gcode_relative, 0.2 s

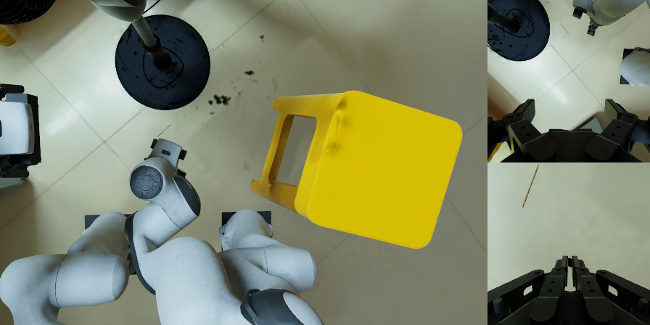R 222 35 62, 0 0 -100, -36 -93 0, 6. L 322 217 451, -2 0 -100, -100 -1 2, 85. Camera 318 -89 1033, -8 -12 -99, 1 -99 12

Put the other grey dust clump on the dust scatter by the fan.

T1 G91 G1 X1.9 Y-1.5 Z0.0 A0.0 B-0.1 C-0.2 S0.1
